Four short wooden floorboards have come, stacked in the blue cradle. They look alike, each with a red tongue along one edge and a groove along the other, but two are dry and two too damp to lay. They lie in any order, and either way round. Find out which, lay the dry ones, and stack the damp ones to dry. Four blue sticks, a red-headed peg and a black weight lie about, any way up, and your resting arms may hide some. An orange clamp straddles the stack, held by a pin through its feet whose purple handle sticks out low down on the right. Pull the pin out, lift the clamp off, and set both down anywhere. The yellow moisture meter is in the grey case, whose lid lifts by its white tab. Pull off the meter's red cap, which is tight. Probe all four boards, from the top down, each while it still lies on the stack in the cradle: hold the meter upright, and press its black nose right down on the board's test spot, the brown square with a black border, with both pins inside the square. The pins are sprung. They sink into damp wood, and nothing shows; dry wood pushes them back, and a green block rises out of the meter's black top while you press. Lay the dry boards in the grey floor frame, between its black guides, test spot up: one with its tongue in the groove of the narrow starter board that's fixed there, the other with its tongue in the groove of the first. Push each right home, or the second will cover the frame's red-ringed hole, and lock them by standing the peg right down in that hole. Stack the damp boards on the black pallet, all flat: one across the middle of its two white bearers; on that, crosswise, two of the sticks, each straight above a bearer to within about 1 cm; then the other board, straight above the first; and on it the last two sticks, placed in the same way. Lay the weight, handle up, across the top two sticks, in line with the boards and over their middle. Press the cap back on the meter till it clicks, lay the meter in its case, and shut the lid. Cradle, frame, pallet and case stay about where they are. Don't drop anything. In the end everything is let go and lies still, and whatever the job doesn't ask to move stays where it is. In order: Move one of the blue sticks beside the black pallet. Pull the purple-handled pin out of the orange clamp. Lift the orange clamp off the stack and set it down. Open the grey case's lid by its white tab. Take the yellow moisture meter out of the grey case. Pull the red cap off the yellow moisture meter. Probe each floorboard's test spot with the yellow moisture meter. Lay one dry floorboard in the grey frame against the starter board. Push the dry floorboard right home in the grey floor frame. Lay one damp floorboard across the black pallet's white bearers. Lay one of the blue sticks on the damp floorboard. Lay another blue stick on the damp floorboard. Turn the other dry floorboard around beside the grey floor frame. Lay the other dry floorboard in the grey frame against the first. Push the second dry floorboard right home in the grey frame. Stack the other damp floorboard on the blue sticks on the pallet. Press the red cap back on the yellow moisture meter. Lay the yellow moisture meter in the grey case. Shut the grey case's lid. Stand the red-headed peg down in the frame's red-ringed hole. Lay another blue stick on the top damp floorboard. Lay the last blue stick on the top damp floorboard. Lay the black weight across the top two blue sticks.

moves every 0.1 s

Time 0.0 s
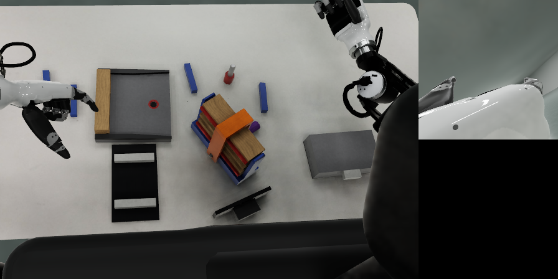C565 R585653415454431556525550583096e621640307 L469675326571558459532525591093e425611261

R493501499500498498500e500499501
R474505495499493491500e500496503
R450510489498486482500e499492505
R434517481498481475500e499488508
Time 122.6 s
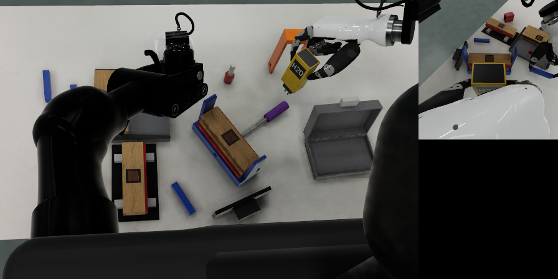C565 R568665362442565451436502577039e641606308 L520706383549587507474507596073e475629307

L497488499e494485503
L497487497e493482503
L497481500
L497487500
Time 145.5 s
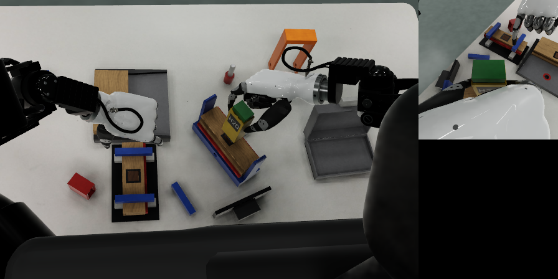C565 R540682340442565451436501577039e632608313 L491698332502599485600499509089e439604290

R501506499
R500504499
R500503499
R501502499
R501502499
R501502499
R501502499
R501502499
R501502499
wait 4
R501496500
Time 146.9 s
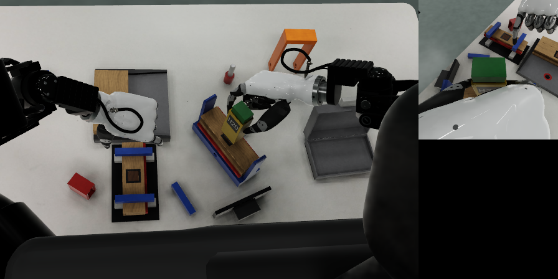C565 R540683340442564450436501577039e632609313 L491698332502599485600499509089e439604290

R501490500
R505480504
R508472508
R518479517
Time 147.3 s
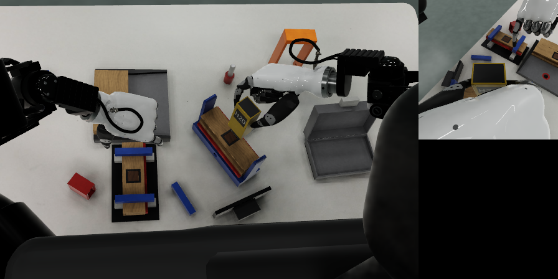C565 R543677341443565450436503577039e634605312 L491698332502599485600499509089e439604290

R524487522
R529492527
R528492526
R527493525
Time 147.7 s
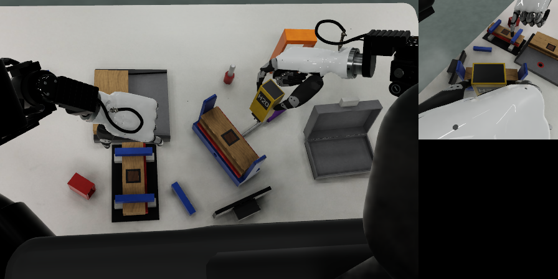C565 R553674349443564449435502576039e637603310 L491698332502599485600499509089e439604290

R525493522
R517495516
R514496513
R513496511
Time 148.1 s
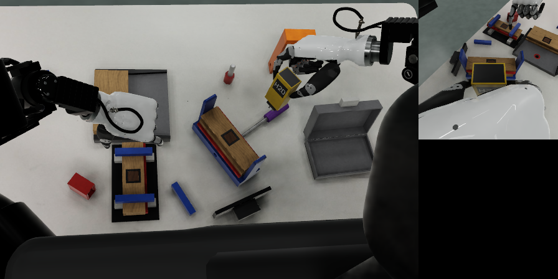C565 R561672356442564450435502576039e638603310 L491698332502599485600499509089e439604290

R512496511
R509496509
R507497507
R505498505
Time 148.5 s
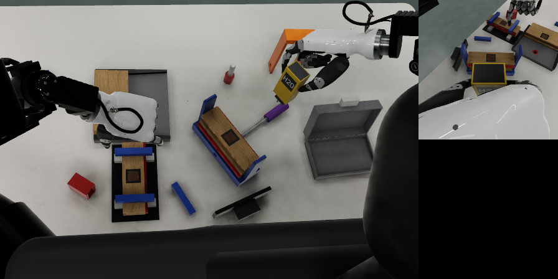C565 R565672359442565450436502577039e638603310 L491698332502599485600499509089e439604290

R504498505
R504498505
R505498505e502507499
R505498505e503507499
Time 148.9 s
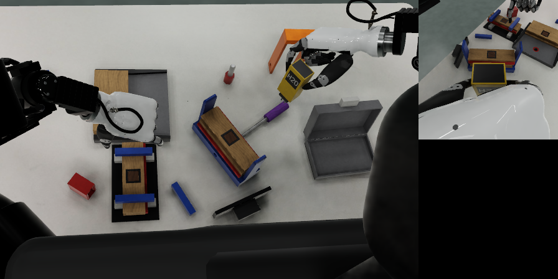C565 R568672361443565450435502576039e638604310 L491698332502599485600499509089e439604290

R502496504
R500497502
R499497501
R499497501
R499497501
R499497501
R500498501
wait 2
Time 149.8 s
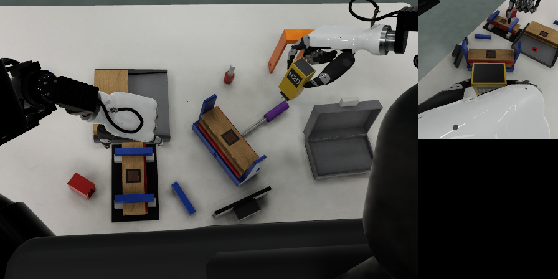C565 R568671361442565450436502577039e638605310 L491698332502599485600499509089e440604290

hold
L506499503500498499500e502500502
L519495512500494497500e507500507
L538490521499491495500e514499514
L553485526498488494500e521498520
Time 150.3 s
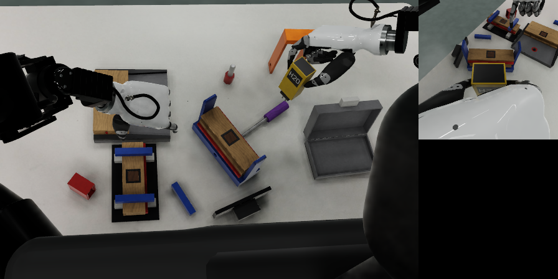C565 R568671362442565450436502577039e638605310 L501695339510598485597494522089e443603293

L562484526497485494500e527497524
L566486520494484495500e533496525
L566490511491485497500e537495525
L562494500490487501500e540494522
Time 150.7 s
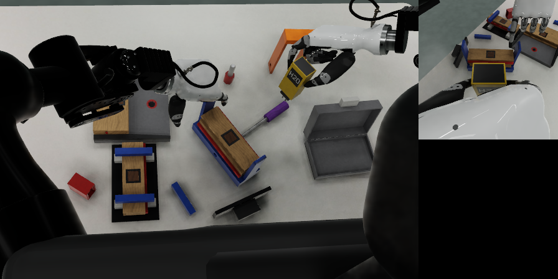C565 R568671362442565450436502577039e638605310 L526689347521595478587492549089e456602302

L555499489489489504500e539494519
L546502481489491505500e537494515
L535505478490494506500e533495511
L525505479492497506500e526497507
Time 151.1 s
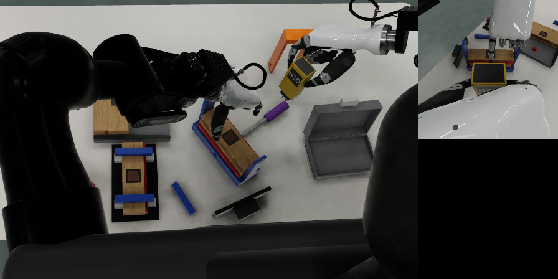C565 R568671362442565450436502577039e638605310 L542690341518592466579507561089e469600307

L515503485496499504500e516498504
L507502493e507499502
L502501497
hold
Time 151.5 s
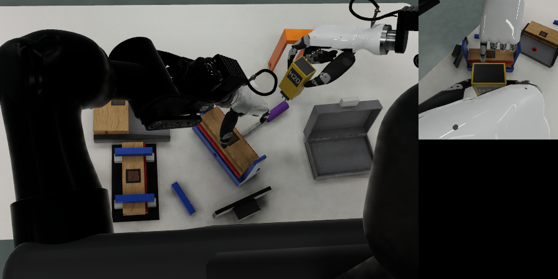C565 R568671362442565450436502577039e638605310 L544690338516592465579510561089e472599308

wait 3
L500506499499500501496
L500511500
L500515499500500500489
L500516498500500500490
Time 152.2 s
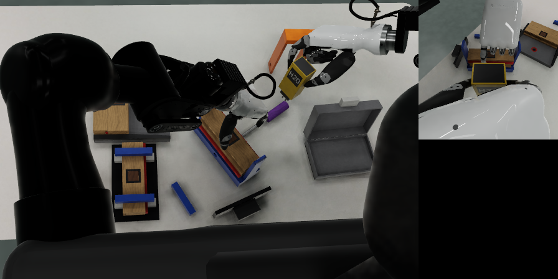C565 R568671362442565450436502577039e638605310 L544694338516592464578510561081e473602309

L500517498
L500510499
L500510499
L500513500
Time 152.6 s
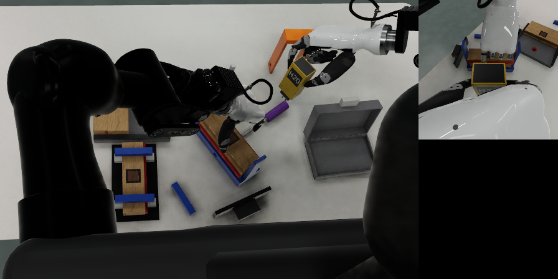C565 R568671362442565450436502577039e638605310 L544699338515592464578511561079e474605309

L500517499
L500511499e497513500
L500508498e496511500
L498510500
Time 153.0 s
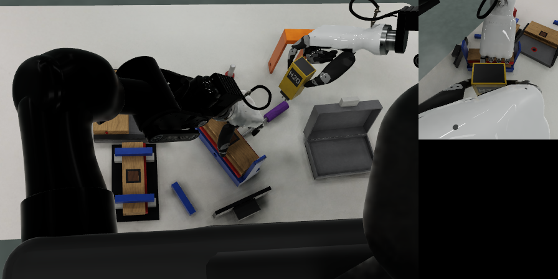C565 R568671362442565450436502577039e638605310 L545703338515592464579511561079e474609310

L498507501500499500460
L500503499500500500460
L500501499500501500460
L500501499500501500460
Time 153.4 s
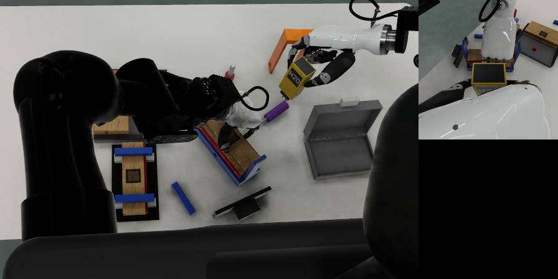C565 R568671362442565450436502577039e638605310 L544704338515592464578511561047e474610310

L500501499500500500460
L500501499500500500460
L500498499
L500495499
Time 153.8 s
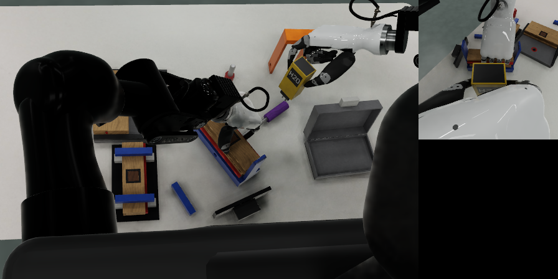C565 R568671362442565450436502577039e638605310 L544704337515592464578511561047e474610310

L496495497
L493496496
L491497495
L491498496
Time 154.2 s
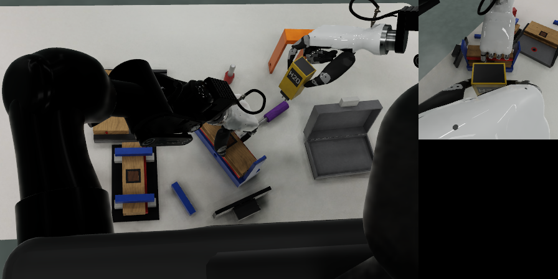C565 R568671362442565450436502577039e638605310 L542703335515592464578511561047e472608309

L494498498
L494498498
L494498498
L494498498
